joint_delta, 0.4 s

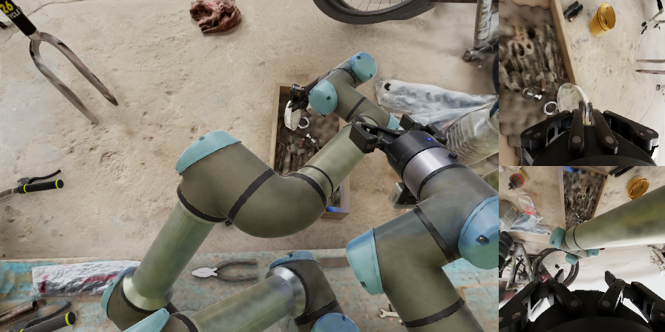R joints 22 -138 120 -101 -39 -50, 402 -252 618, 83 2 -56, 1 100 6, 88. L joints 44 -43 62 -99 -64 -23, 692 -179 221, 21 43 -88, 36 80 48, 13. Camera 102 27 1140, 38 -4 -92, -6 -100 3

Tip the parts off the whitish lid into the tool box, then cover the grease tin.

L538467554426413553487
